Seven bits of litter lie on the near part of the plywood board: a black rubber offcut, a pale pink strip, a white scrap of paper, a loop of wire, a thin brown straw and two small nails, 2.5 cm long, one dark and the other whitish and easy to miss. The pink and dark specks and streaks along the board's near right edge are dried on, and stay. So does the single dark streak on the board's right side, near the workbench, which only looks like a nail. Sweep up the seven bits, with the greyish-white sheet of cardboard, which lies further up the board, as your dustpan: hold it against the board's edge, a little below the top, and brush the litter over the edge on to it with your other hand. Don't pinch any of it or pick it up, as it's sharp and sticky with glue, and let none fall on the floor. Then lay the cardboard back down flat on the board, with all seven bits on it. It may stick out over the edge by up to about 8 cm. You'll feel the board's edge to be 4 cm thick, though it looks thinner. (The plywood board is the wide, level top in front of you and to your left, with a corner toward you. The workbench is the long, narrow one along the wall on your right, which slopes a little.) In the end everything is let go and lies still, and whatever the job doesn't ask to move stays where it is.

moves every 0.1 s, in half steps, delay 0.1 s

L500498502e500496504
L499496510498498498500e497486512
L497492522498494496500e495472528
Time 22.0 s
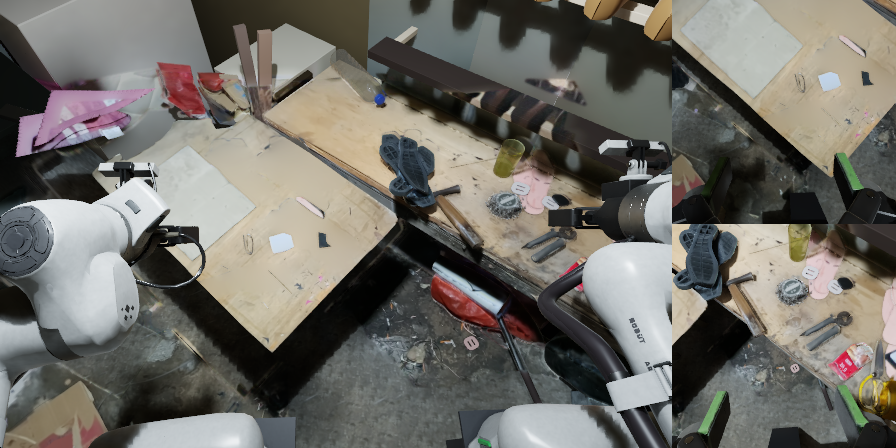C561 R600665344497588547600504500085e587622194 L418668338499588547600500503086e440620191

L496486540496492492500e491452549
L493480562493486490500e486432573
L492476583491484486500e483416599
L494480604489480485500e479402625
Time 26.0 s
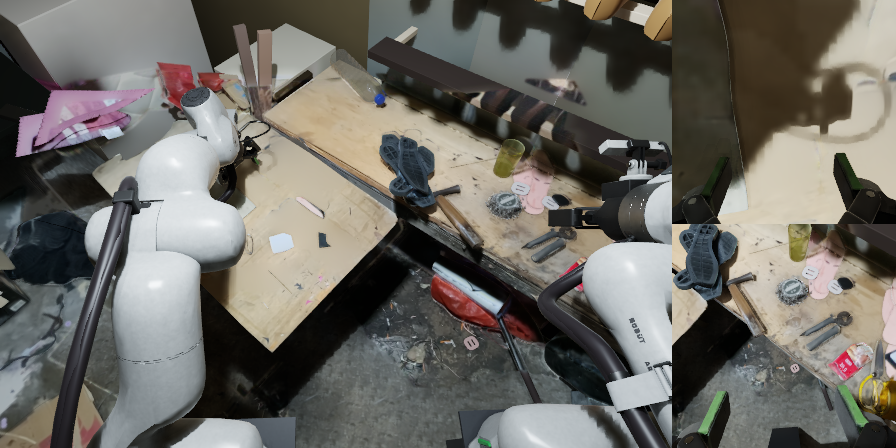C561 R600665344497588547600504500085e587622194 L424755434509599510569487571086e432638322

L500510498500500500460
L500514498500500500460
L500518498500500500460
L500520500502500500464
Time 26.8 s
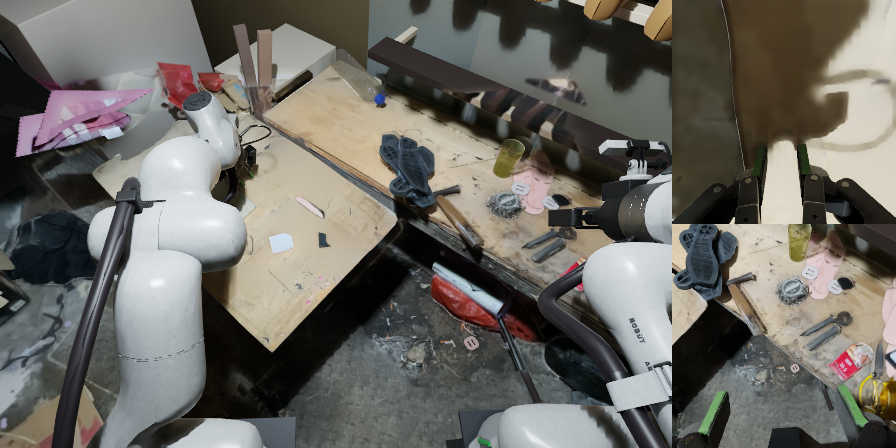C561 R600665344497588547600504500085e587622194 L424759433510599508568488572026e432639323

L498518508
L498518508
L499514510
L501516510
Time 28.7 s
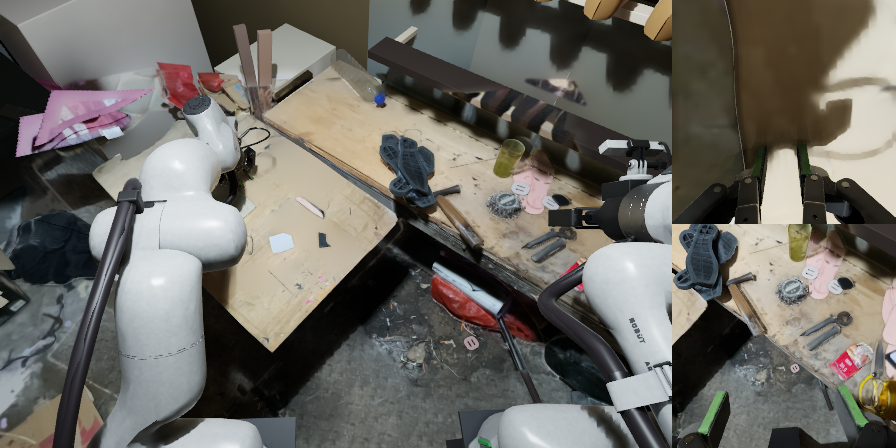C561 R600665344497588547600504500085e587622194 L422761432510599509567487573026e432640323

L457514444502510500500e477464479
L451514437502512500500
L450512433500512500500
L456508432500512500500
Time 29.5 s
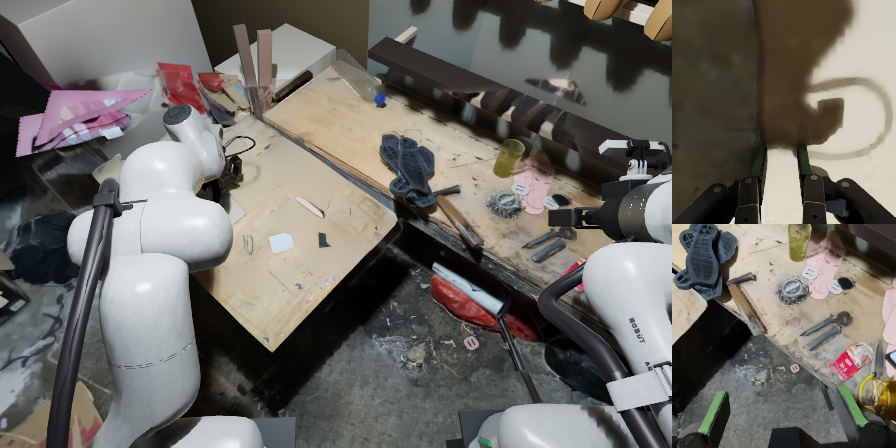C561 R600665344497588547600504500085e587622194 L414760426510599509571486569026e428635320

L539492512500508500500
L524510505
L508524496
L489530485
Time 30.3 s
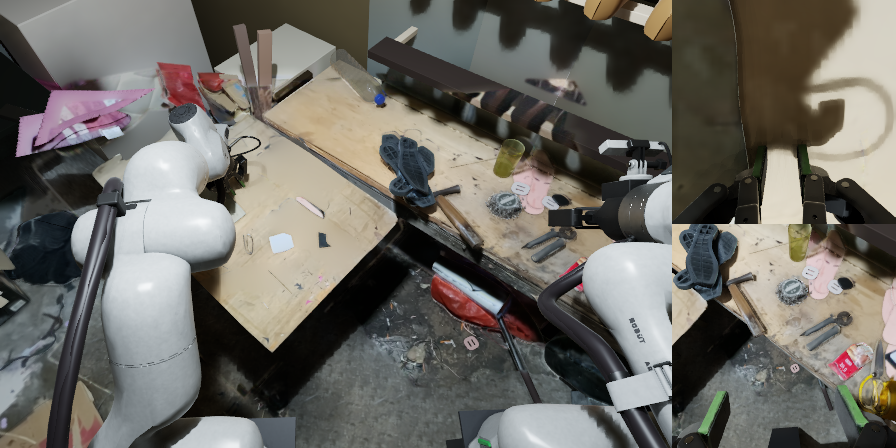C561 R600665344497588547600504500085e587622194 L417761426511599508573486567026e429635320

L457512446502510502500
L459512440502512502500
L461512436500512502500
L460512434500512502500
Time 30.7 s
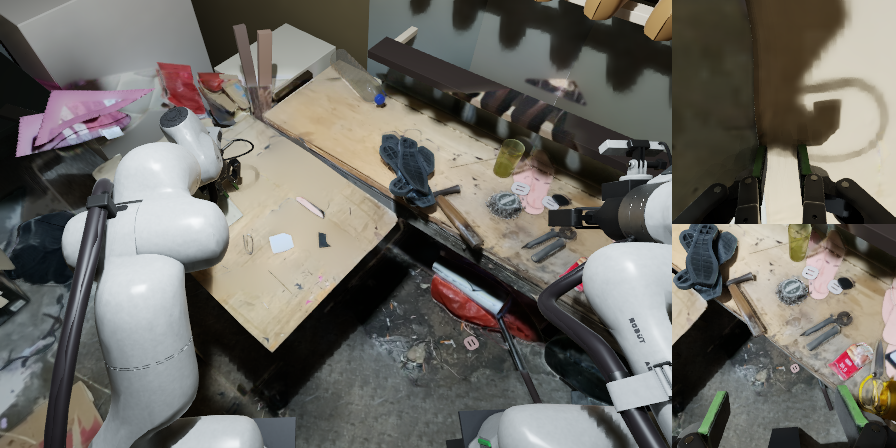C561 R600665344497588547600504500085e587622194 L412761423511599509575486565026e427634319

L460512432500510502500
L484490455500510502500
L509472479500508502500
L526484499500508502500
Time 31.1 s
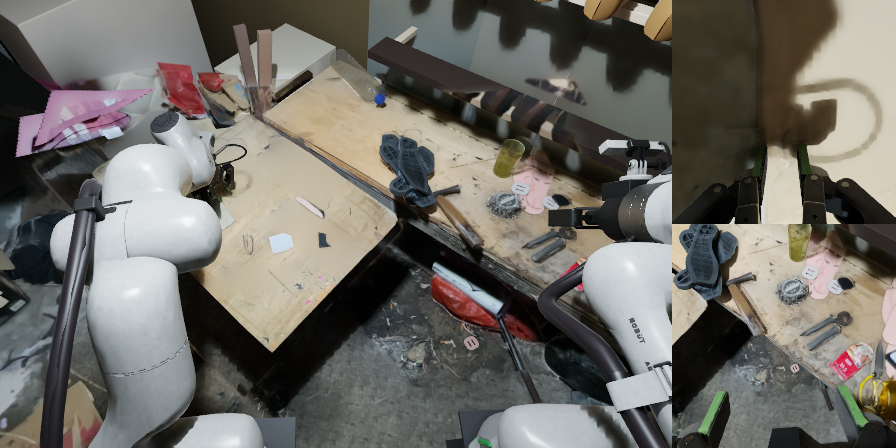C561 R600665344497588547600504500085e587622194 L409760420511599509576486564026e425632318

L537496510500508502500
L526510503498506502500
L510522493
L489526483498504502500
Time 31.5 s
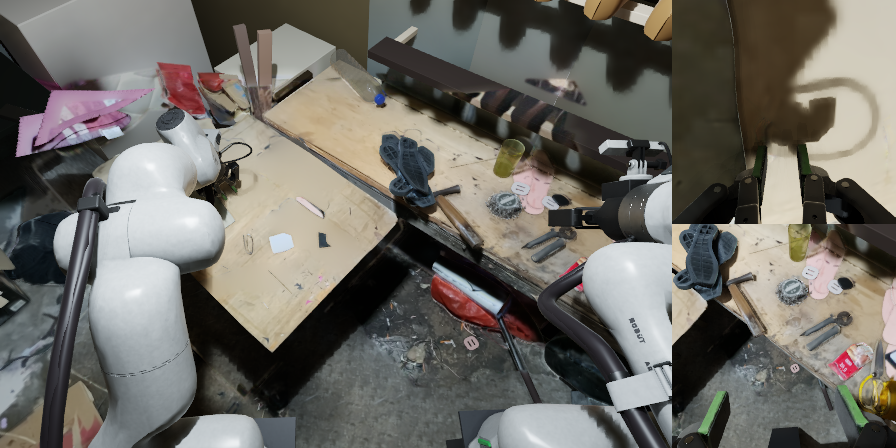C561 R600665344497588547600504500085e587622194 L413760421512599509577485562026e426632318

L477522477500506502500
L468512470500508502500e481488491
L460512460500510502500
L457514452500510502500
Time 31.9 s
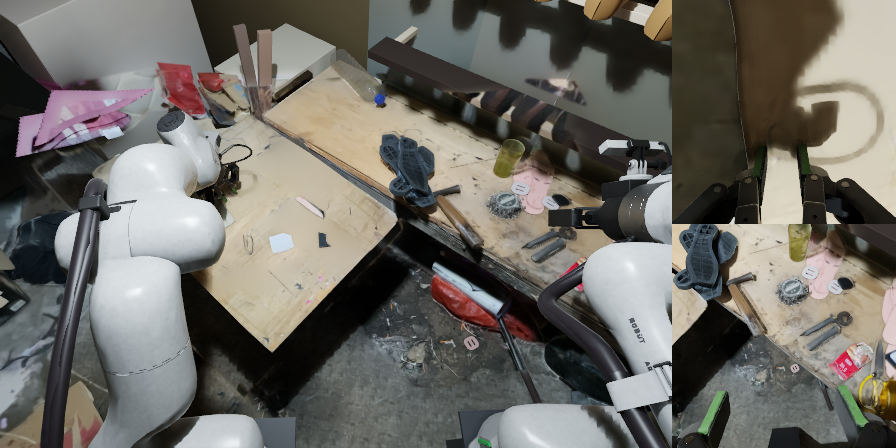C561 R600665344497588547600504500085e587622194 L411761420512599508577486562026e426632318

L457508442500512502500e475472477
L461506444500512502500
L463502442500510502500
L471504445500510502500
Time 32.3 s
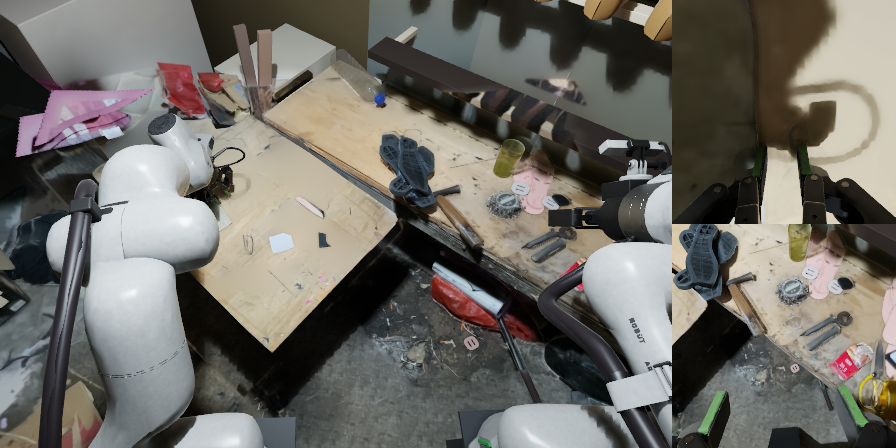C561 R600665344497588547600504500085e587622194 L407761417512599508578486561026e424631317

L475504449502510502500
L482500455502510502500
L484502455502510502500
L484502455500510502500
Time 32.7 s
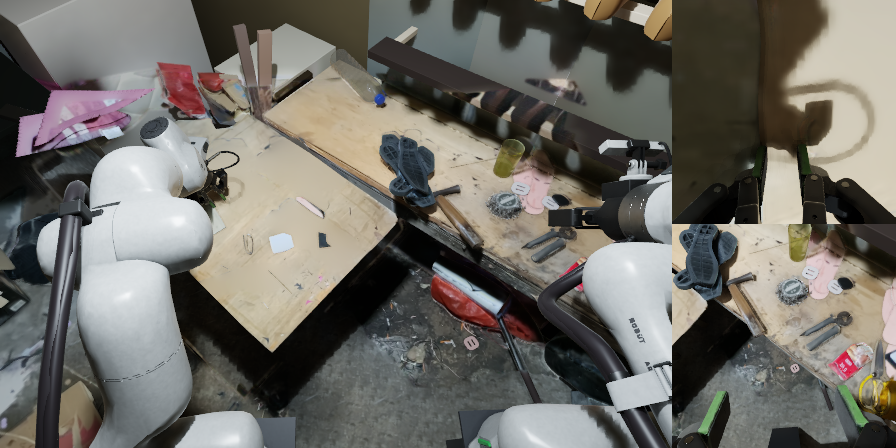C561 R600665344497588547600504500085e587622194 L404760415512599508579486559026e423629316

L484502455500510502500
L482502455500510502500
L484502457500508502500
L488504461500508502500
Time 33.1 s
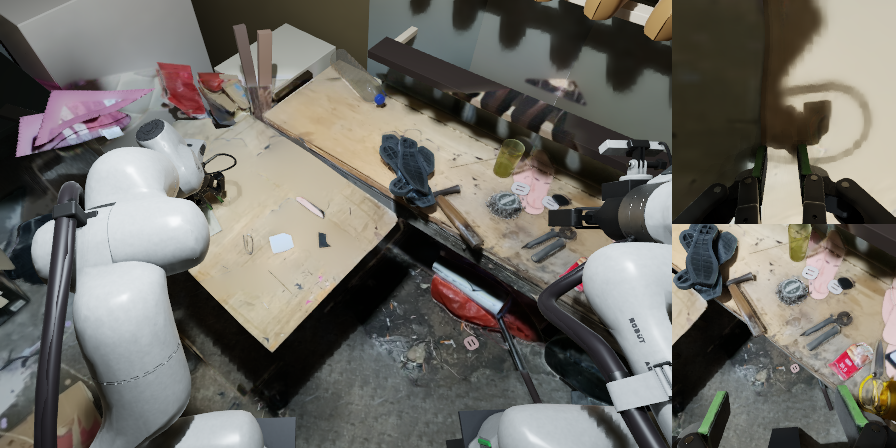C561 R600665344497588547600504500085e587622194 L402760413512599508580486558026e422629315

L490504464500508502500
L494504468502508502500
L494504468502506502500
L500500500500500500500
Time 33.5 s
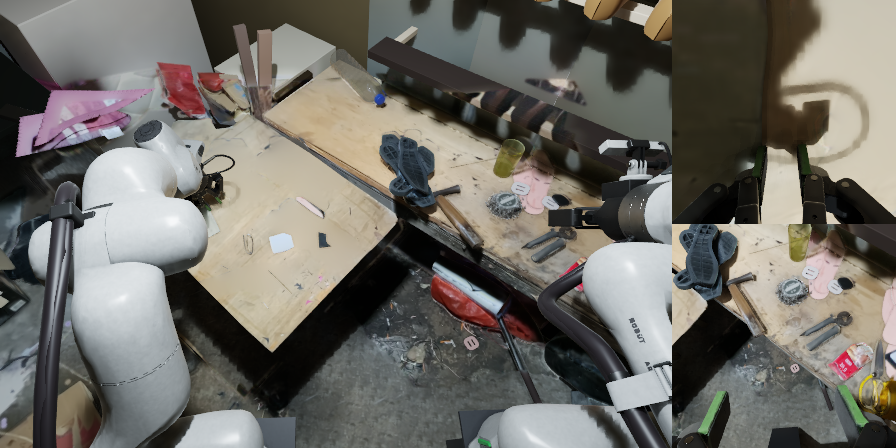C561 R600665344497588547600504500085e587622194 L402760412512599508580485558026e422628314

hold
hold
hold
hold
hold
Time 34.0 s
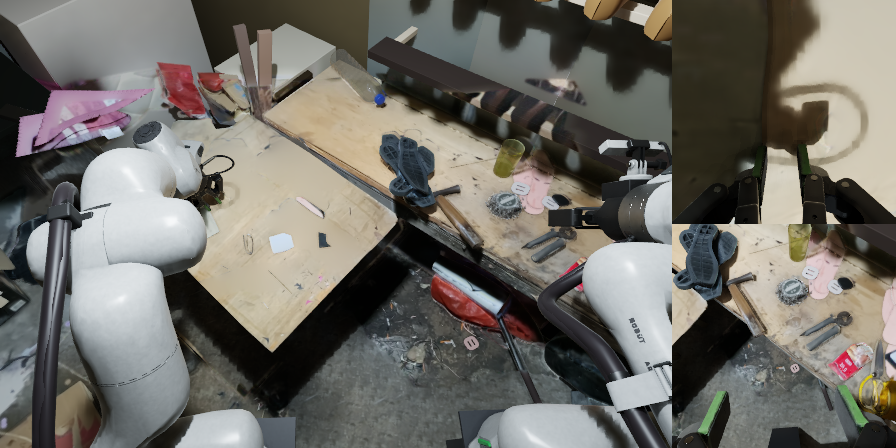C561 R600665344497588547600504500085e587622194 L402760412512599508580485558026e421628314

hold
hold
hold
hold
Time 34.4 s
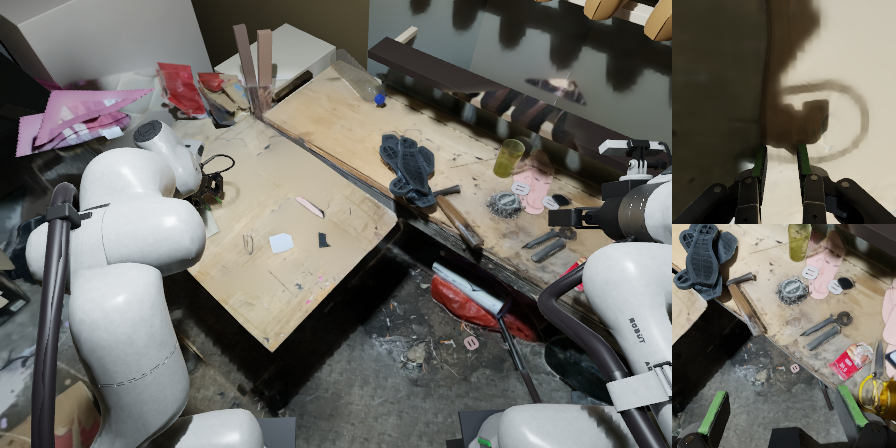C561 R600665344497588547600504500085e587622194 L402760412512599507580486558026e421628314

hold
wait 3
L496474498502502500508
L494448496502502500508
L473442489507502490506
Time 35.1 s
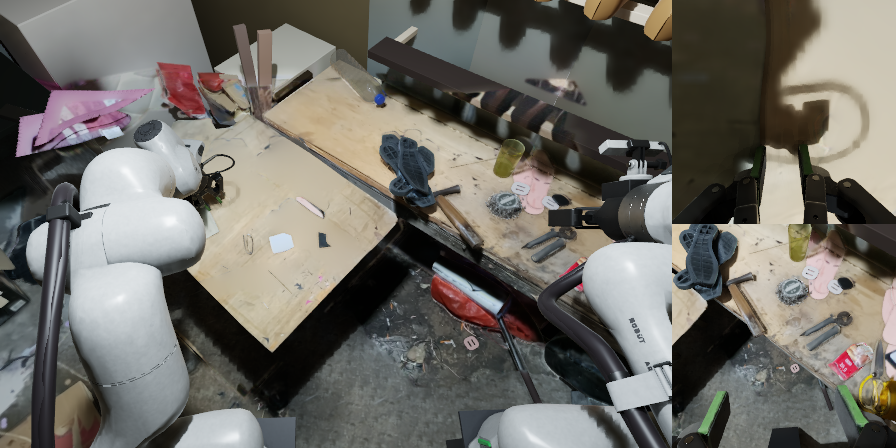C561 R600665344497588547600504500085e587622194 L402759413512599508580485558035e420628313

L455440478515502479500
L432454470522502469500
L420470458526504463500
L442482459522504469500
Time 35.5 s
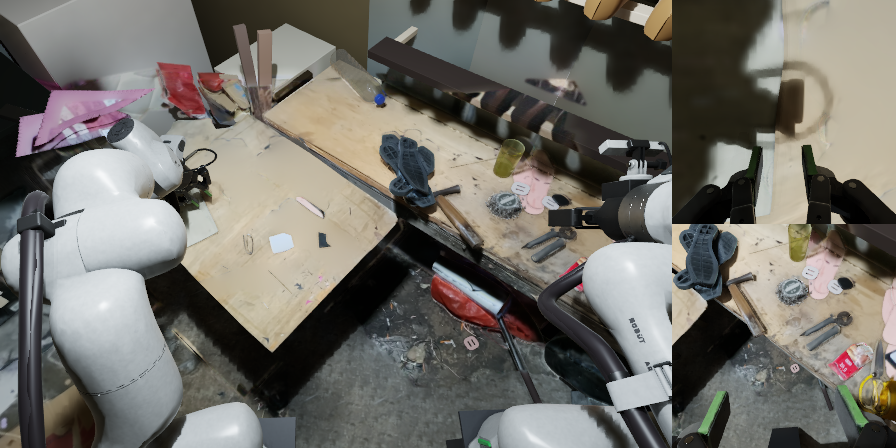C561 R600665344497588547600504500085e587622194 L390753411525595517577470557034e411626309

L446484461524504469500
L452484466526504467500
L467486476523504473500
L453490474524504471500
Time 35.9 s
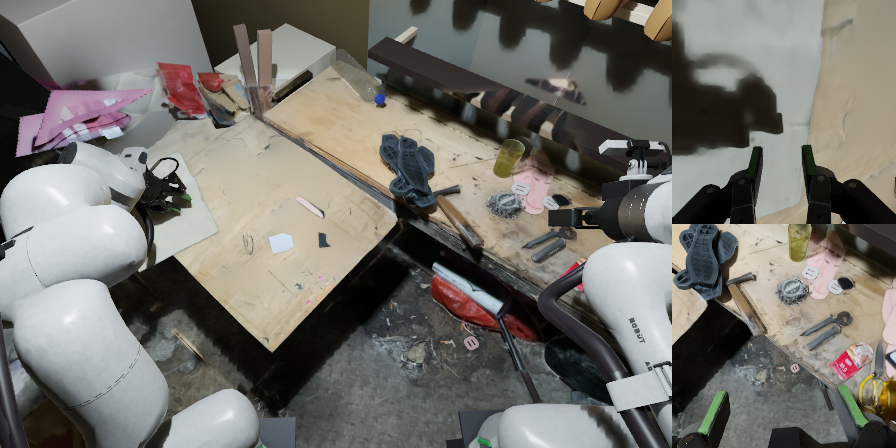C561 R600665344497588547600504500085e587622194 L381751407538589525572454553034e401626304

L445494477526504467500
L455496486523504473500
L441498487526504471500
L435498491528502466500
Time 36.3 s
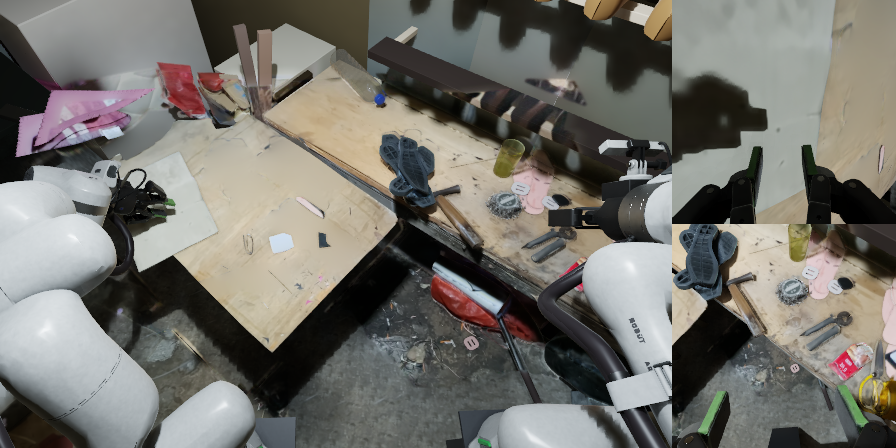C561 R600665344497588547600504500085e587622194 L372750402550580532565440547034e392628300

L452498499525502473500
L440500497528502470500
L434498498530502466500
L448498503527500473500
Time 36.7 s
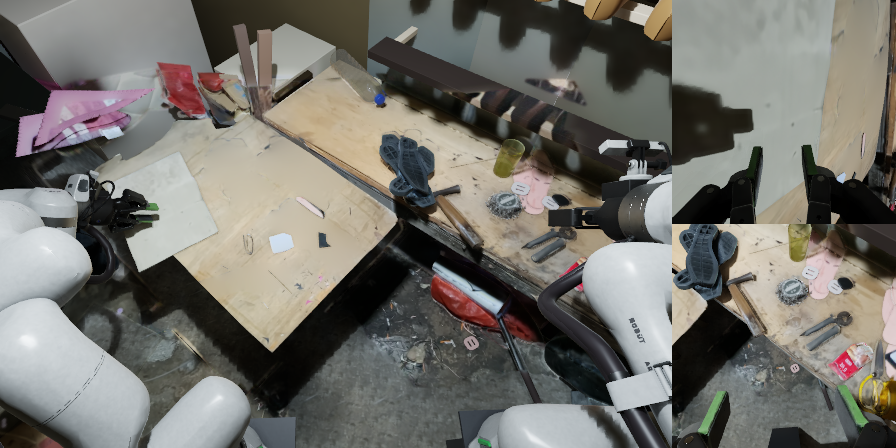C561 R600665344497588547600504500085e587622194 L363749398562568539555426540034e382635296

L436500499528500470500
L432500500530500466500
L446498507527500473500
L434500506528500470500
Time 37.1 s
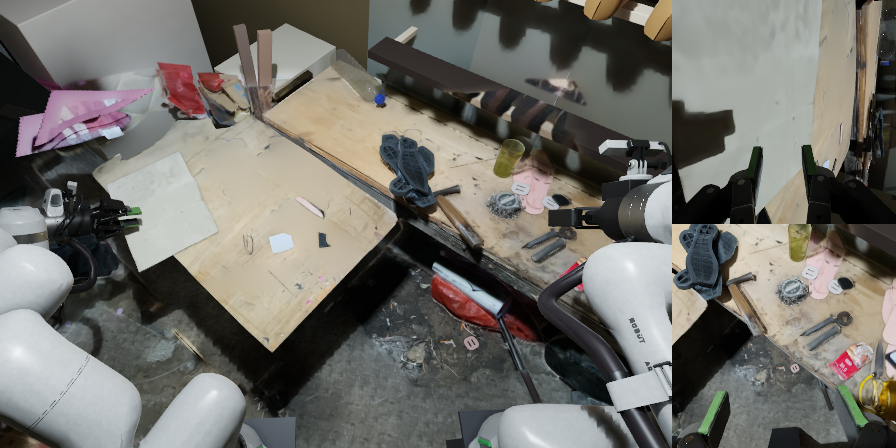C561 R600665344497588547600504500085e587622194 L353748394572553545543415532034e373645292

L428500504532500466500
L442500509529500472500
L436510507530498470500
L434516508532498466500
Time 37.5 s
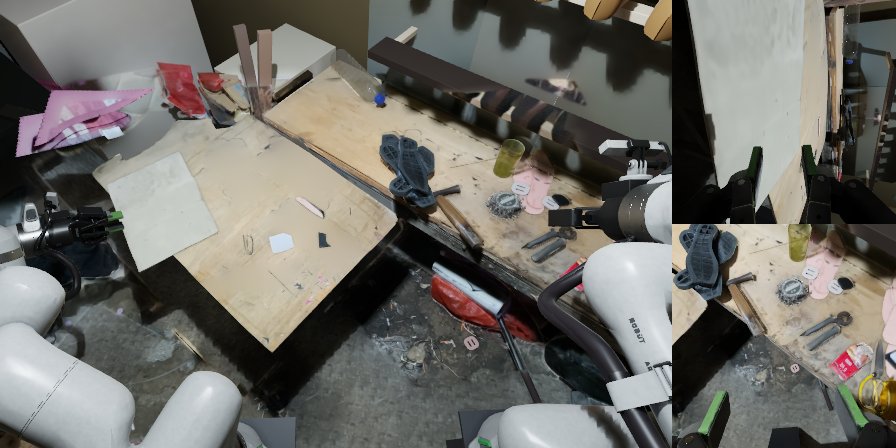C561 R600665344497588547600504500085e587622194 L342747391579535550528406521034e365663289

L434536506534498462528
L436558503534490462528
L450554511527488475525e549772515
L445528523524486491516e551708517
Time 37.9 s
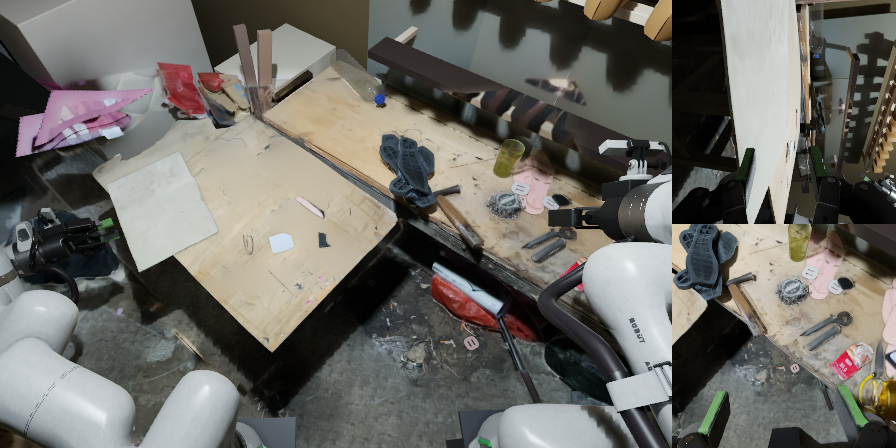C561 R600665344497588547600504500085e587622194 L341755387584513552507401513056e363683287

L441490527518490507506e547642516
L472466532511502517500e537588516
L510472542507510516500e529556518
L530492540503510512500e525542517
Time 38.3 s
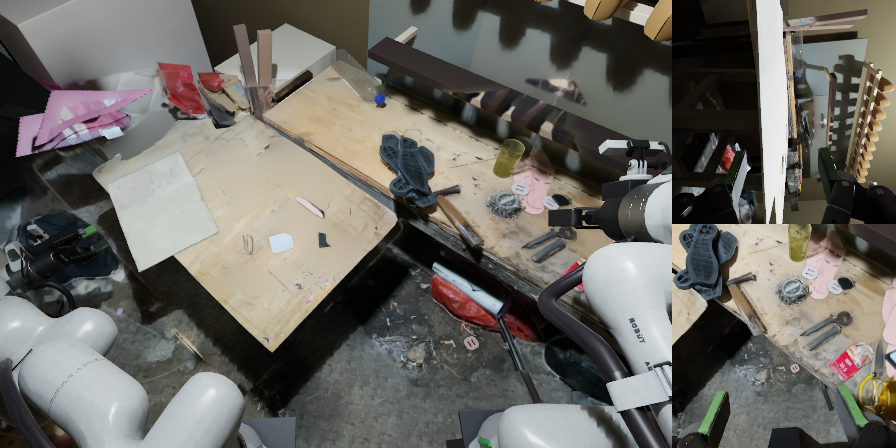C561 R600665344497588547600504500085e587622194 L331753388580510559507400507062e366700288

L528508531502508508500
L515512517
L505510512
L501504512
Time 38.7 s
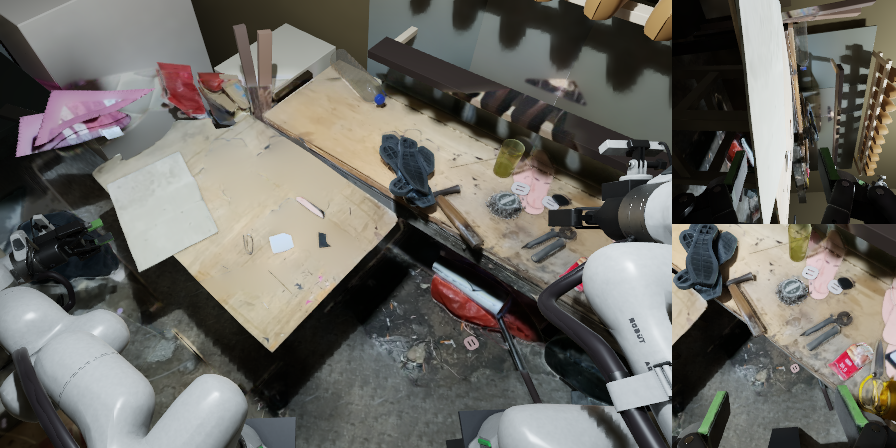C561 R600665344497588547600504500085e587622194 L333754389582511557509401507062e368702289

L501502512
L503500512
L503500510
L500500506
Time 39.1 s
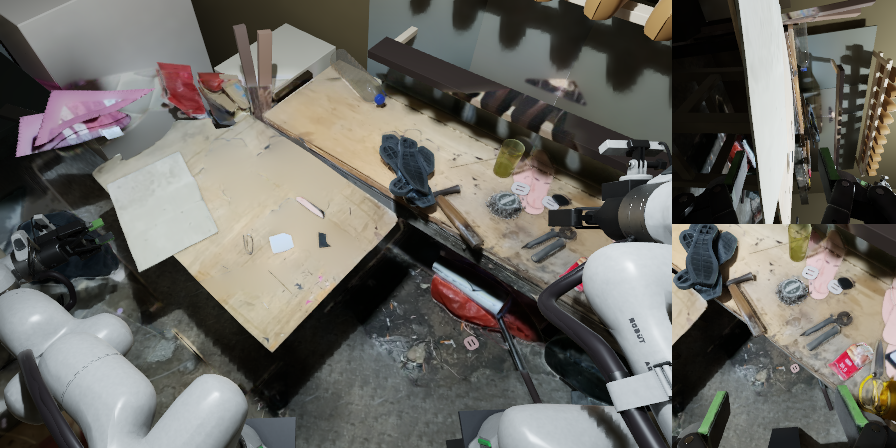C561 R600665344497588547600504500085e587622194 L334754390582511557510401506062e368704288

L498502504
L496502502
L494502502
L496502502
L496502502
L496502500
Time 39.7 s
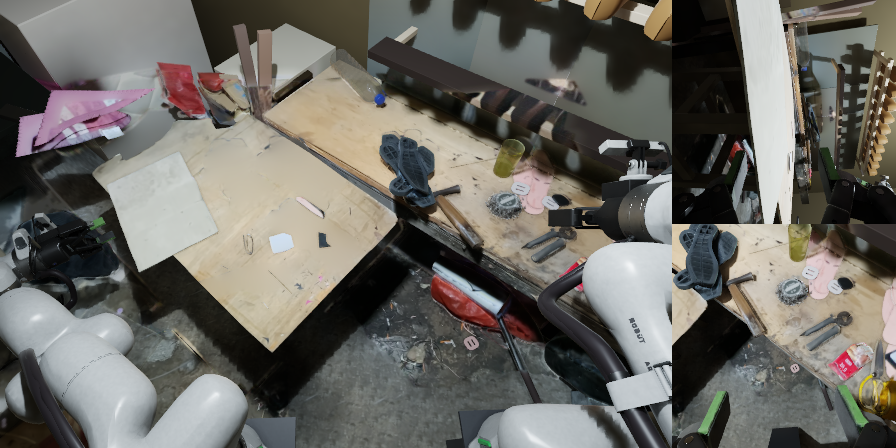C561 R600665344497588547600504500085e587622194 L334754391582512557510401506062e369705289

hold
hold
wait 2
L512514491504496492500
L525530483509494483500
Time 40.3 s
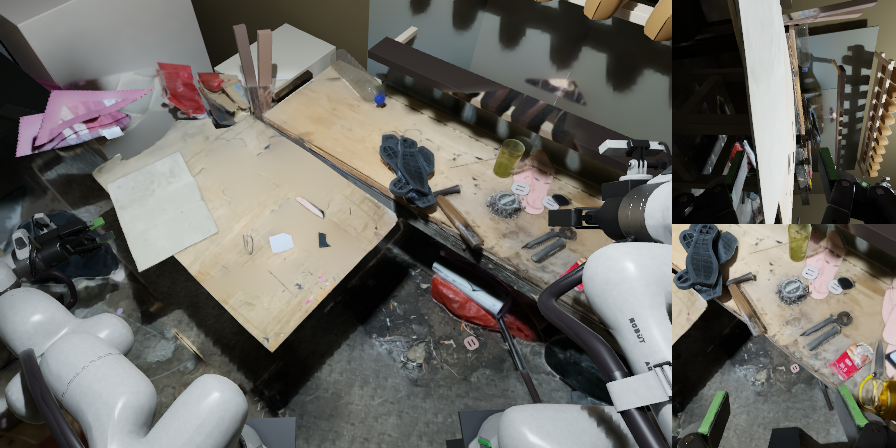C561 R600665344497588547600504500085e587622194 L334755391581511557510401506062e369704289

L543534486511492481500e496420538
L556528495513492481500e498412544
L548506503511494485500
L547490516508496492500
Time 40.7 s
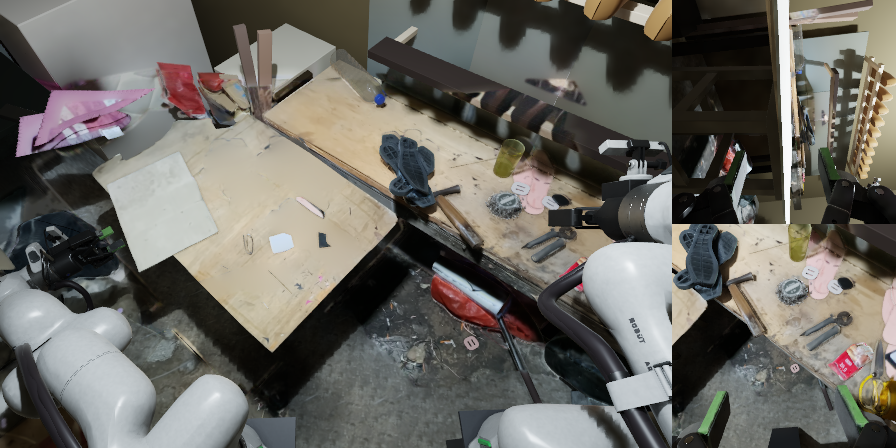C561 R600665344497588547600504500085e587622194 L339763388580502560500400503062e369700291

L539482522506498498500
L535482524
L525484519
L523486517
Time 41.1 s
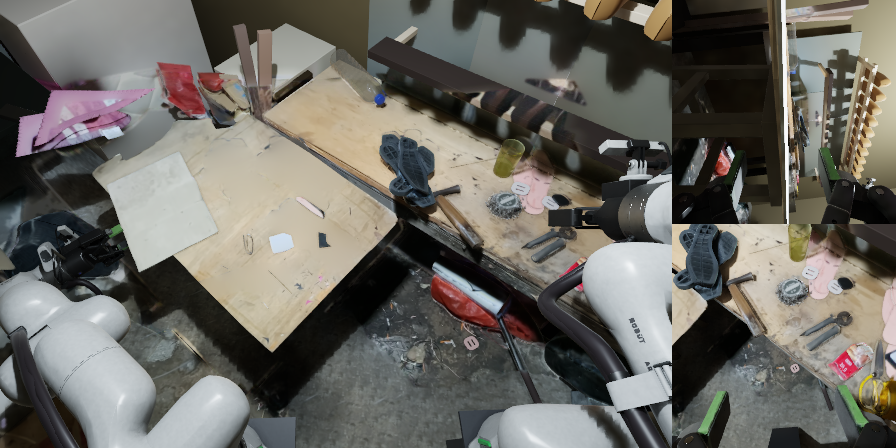C561 R600665344497588547600504500085e587622194 L344762391580500560498400502062e369695295

L519488513
L519490513504496502500
L519490513504498502500
L521490515504498502500
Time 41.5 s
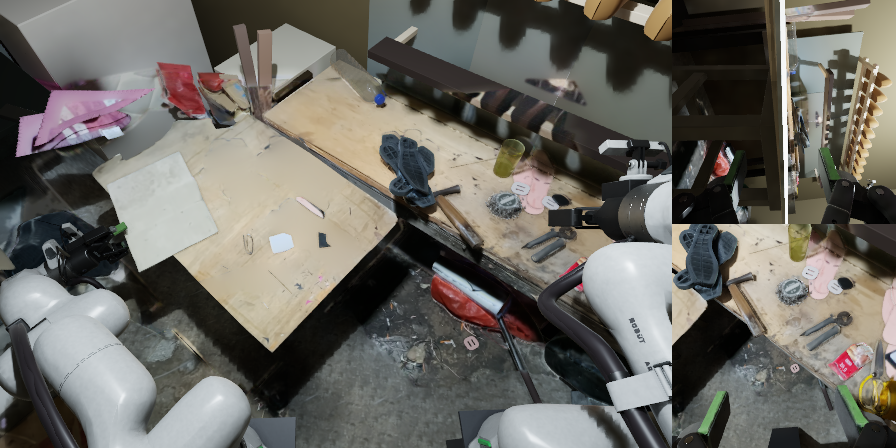C561 R600665344497588547600504500085e587622194 L346762392580500560498400503062e370692297

L519490515506498504500
L515490513506498504500
L509490510504498504500
L504490506
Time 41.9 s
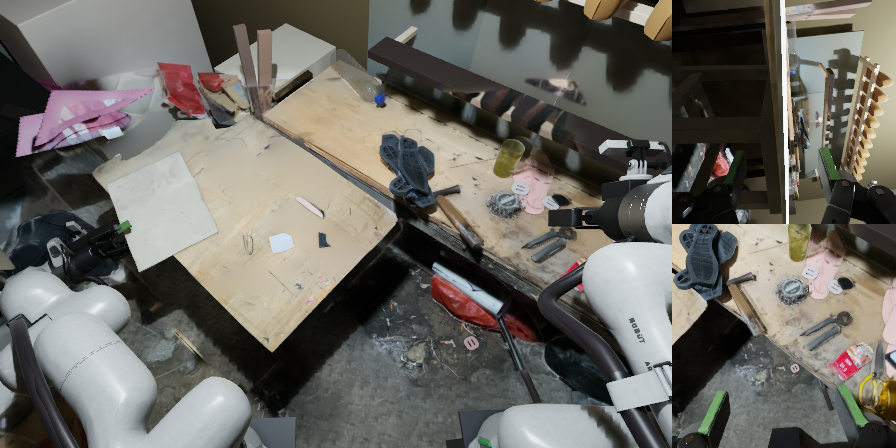C561 R600665344497588547600504500085e587622194 L349762394580500560498400502062e371691298

L502490504
L504490504
L504490504
L504490504
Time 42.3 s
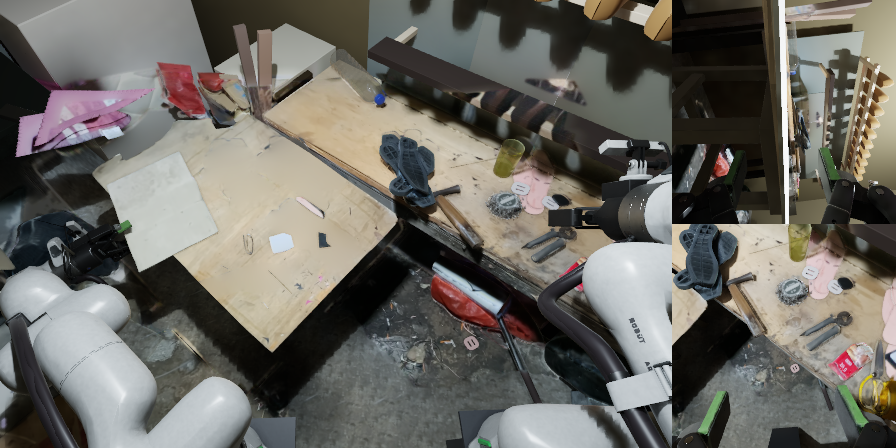C561 R600665344497588547600504500085e587622194 L349762394580500560499400502062e371689299

L502492504
L502496502
hold
hold
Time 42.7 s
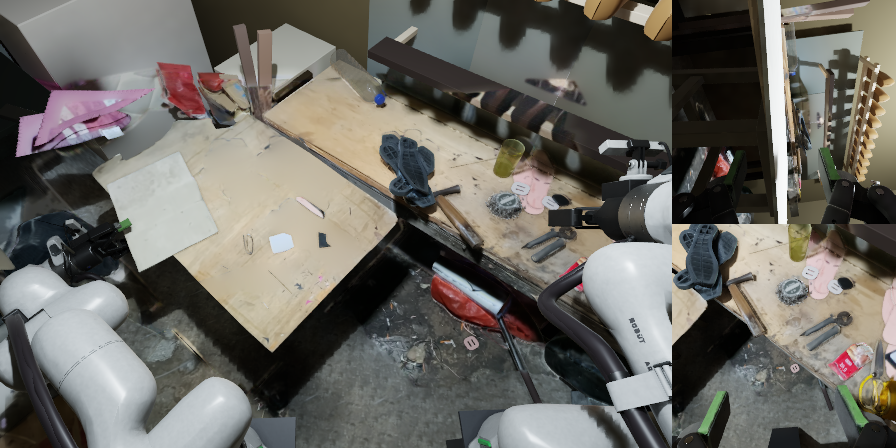C561 R600665344497588547600504500085e587622194 L349761394580500560500400501062e371687299

hold
hold
hold
hold
L498500502502500500460
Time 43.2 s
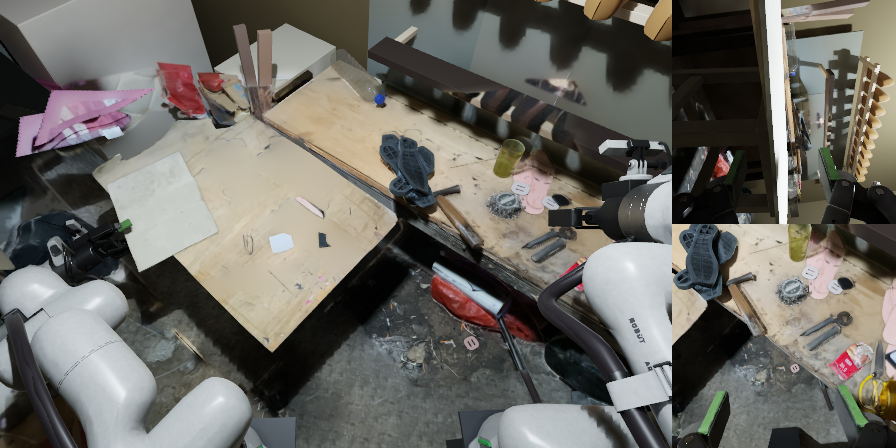C561 R600665344497588547600504500085e587622194 L349761394580500561500400501061e371687299

L498500502502500500460
L498500500500500500460
L498502500500500500460
L498502500500500500461
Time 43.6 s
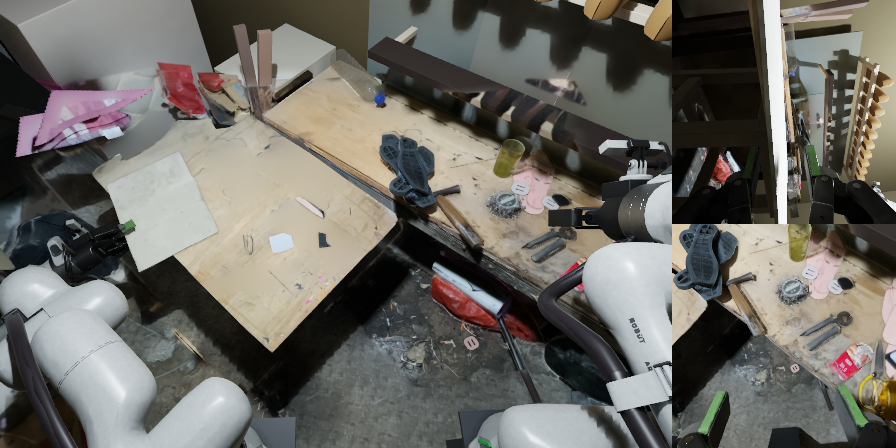C561 R600665344497588547600504500085e587622194 L349761394580500561500400501029e371687299

L498502500500500500471
L498500500500500500481
L498500500500500500491
hold
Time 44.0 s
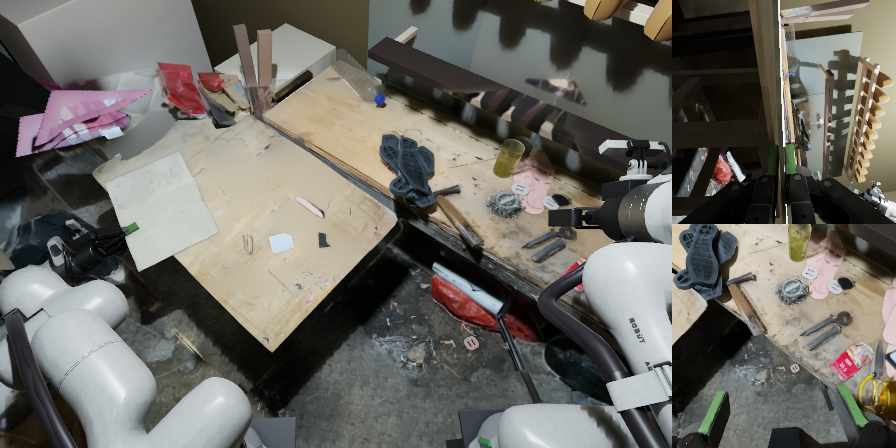C561 R600665344497588547600504500085e587622194 L349761394579500561500400501004e371687299

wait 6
L496482492
L491462486
L484458459500496498496
L480456431500492498496
L488462427500492496496
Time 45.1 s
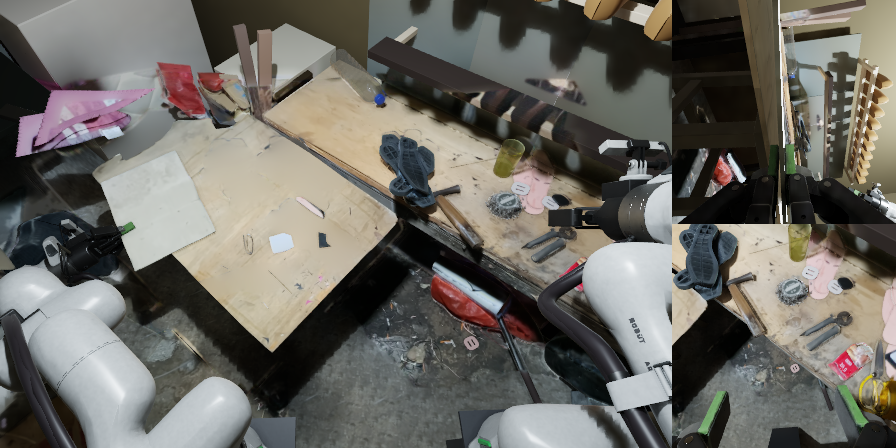C561 R600665344497588547600504500085e587622194 L346758392578501562500400500004e370684298

L491470412502490496496
L497476404502488496496
L500480396502486496496
L507480413502490496496
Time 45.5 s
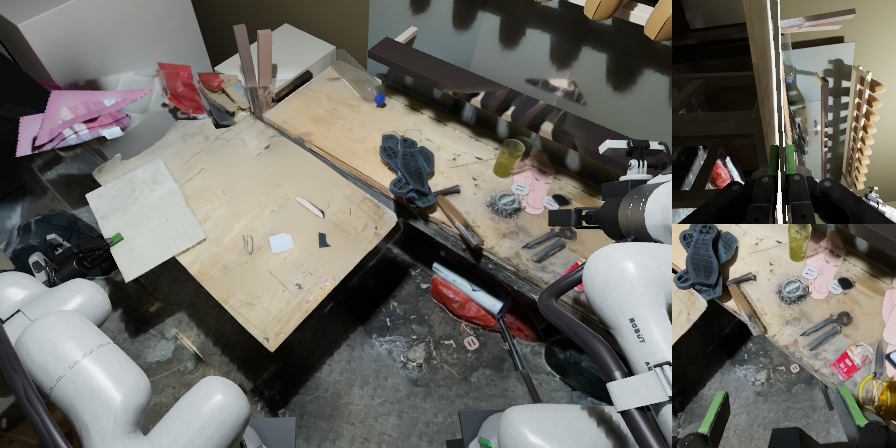C561 R600665344497588547600504500085e587622194 L341758381574499568499400500004e367677296

L511476411502490498496
L515476407502490498496
L517476397502488498496
L517474413500490498496
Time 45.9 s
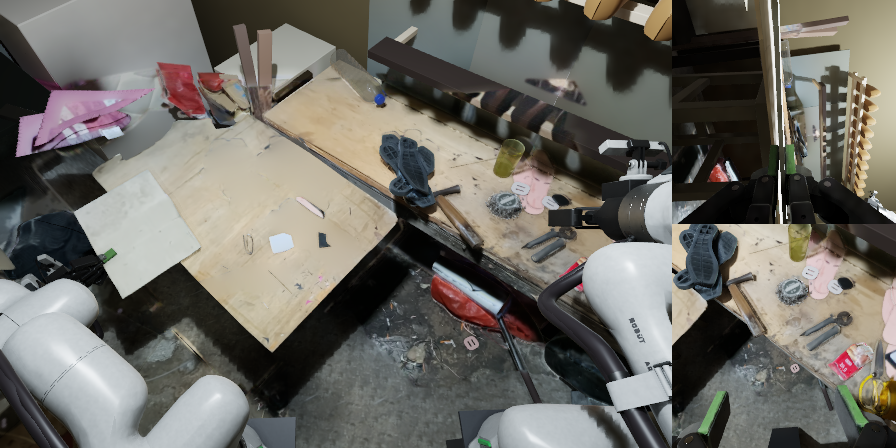C561 R600665344497588547600504500085e587622194 L339759370569498573499400499004e366672293

L525474409502492498496
L535474406502492498496
L543474398502492498496e496426470
L538472416502494498496e497434474
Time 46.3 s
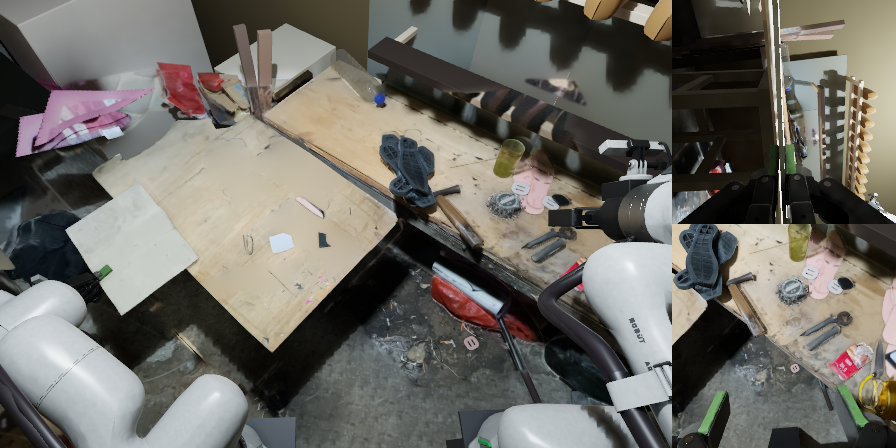C561 R600665344497588547600504500085e587622194 L340760356564498577498400499004e364666290

L544470416
L552470415502496498496
L561472407
L554470423
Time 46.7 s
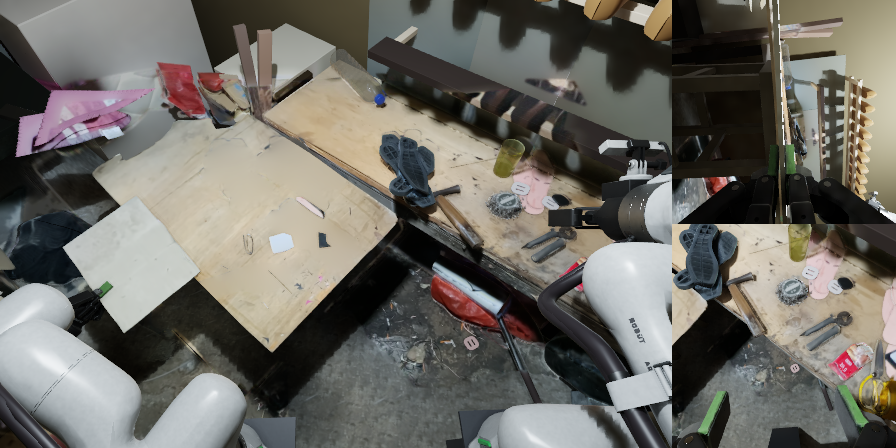C561 R600665344497588547600504500085e587622194 L344760347562498578498400499004e363662287

L556468423504498498496
L560468421504496500496
L569470412
L558468427
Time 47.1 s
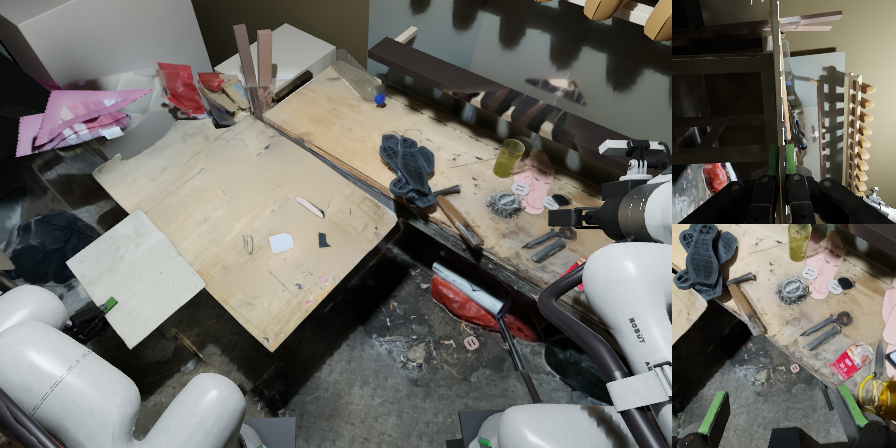C561 R600665344497588547600504500085e587622194 L349761336561498579498400499004e363659285

L560466425504496498496
L562466423
L568466414504496498496
L556466429
